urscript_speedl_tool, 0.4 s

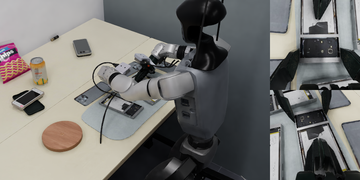R 8 890 1230, -64 62 -46, -57 2 82, 2. L -41 895 1172, 41 79 46, 76 -2 -65, 76. Camera 910, 0 61 79, 100 0 0

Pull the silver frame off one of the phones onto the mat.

speedl(in_tool([0.000, 0.000, 0.000, -0.01, 0.01, -0.01]), a=5) # right
rq_move(251) # right
speedl(in_tool([0.011, -0.002, -0.015, 0.00, 0.00, 0.00]), a=5) # left
rq_move(147) # left
